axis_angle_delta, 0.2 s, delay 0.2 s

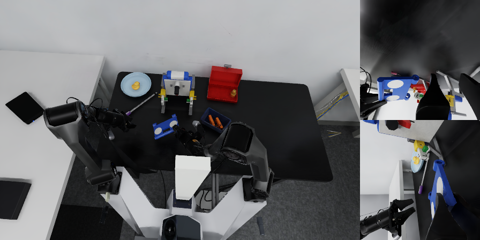R 247 37 144, 76 53 -39, -16 -43 -89, 14. L 282 261 107, 26 -56 -78, 81 57 -14, 40. Camera -150 14 988, 46 1 -89, 5 -100 2

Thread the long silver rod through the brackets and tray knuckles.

right position: 2.9 -3.8 1.7; rotation: 0.55 0.28 -0.79 13.2; gripper: 0.0
left position: 4.2 5.6 -2.5; rotation: 0.71 -0.12 0.69 9.7; gripper: 4.5
